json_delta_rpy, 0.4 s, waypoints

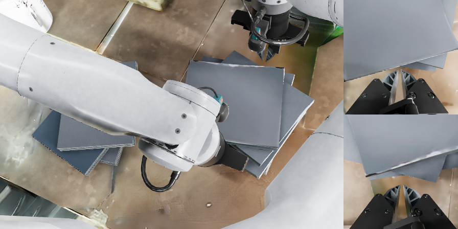R 467 -243 55, -9 4 -99, 41 91 0, 6. L 252 -146 52, 20 -10 -98, -41 -91 1, 6. Camera 19 -199 737, 42 18 -89, 8 -98 -16

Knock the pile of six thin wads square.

{"right": {"position": {"x": -21.2, "y": 9.9, "z": -40.1}, "rotation": {"roll": 3.4, "pitch": 7.1, "yaw": 0.3}, "grip": 0.06}, "left": {"position": {"x": 5.3, "y": -2.0, "z": -37.9}, "rotation": {"roll": 0.1, "pitch": -0.5, "yaw": 0.0}, "grip": 0.06}}
